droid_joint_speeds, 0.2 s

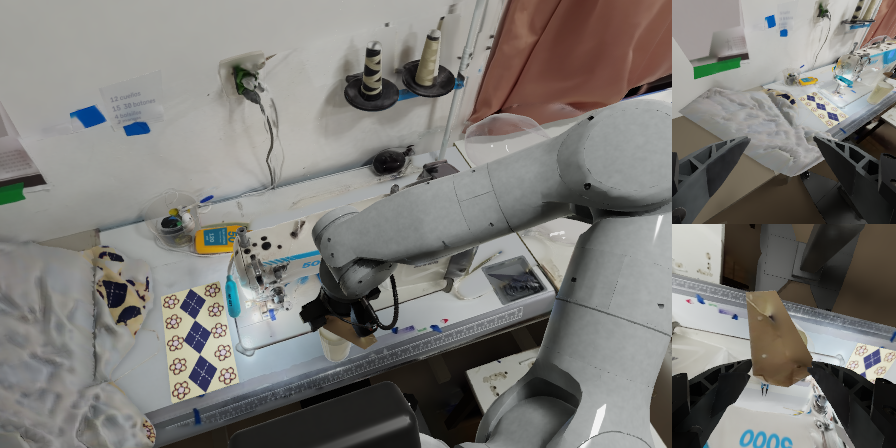R joints -140 55 133 -126 -6 -21 48, 337 -100 163, 14 3 -99, -20 98 0, 70. L joints 142 -44 -169 -99 -29 28 -82, 260 509 268, 71 -40 -59, -50 -86 -2, 79. Camera -2 9 892, 57 -18 -80, -31 -95 0

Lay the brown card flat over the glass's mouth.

[-0.05, 0.02, 0.00, 0.00, -0.03, 0.04, -0.01, 0.20, 0.00, 0.00, 0.00, 0.00, 0.00, 0.00, 0.00, 0.00]
